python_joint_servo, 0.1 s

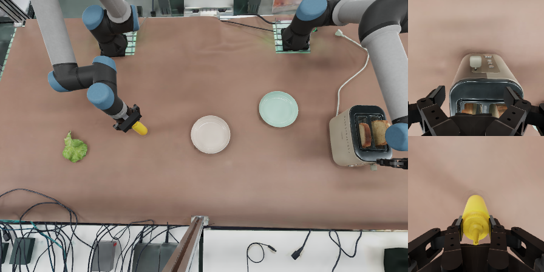R joints -172 -75 105 -120 -90 -40, 527 -318 163, 1 0 -100, 74 -67 0, 34. L joints -176 -44 44 -78 -88 7, 732 726 227, -20 2 -98, -6 -100 0, 85. Camera 824 43 1046, -25 -4 -97, 1 100 -4
right.servo_j([-3.004, -1.311, 1.832, -2.098, -1.570, -0.696])
right.gripper.move(0.034)
left.servo_j([-3.064, -0.771, 0.773, -1.367, -1.539, 0.131])
left.gripper.move(0.085)

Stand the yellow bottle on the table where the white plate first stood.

right.servo_j([-2.952, -1.277, 1.799, -2.091, -1.568, -0.670])
right.gripper.move(0.020)
